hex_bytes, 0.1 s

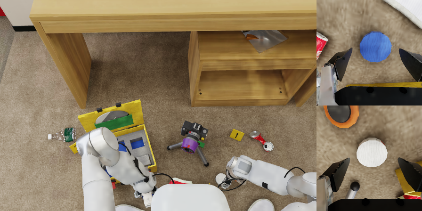R 328 1533 363, -12 99 5, -42 0 -91, 81. L -77 1537 278, 0 100 1, -98 0 -19, 82. Camera 1581, -1 88 47, 100 1 0

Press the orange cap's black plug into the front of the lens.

8C87557707F68688332B880080072F8008008002B1
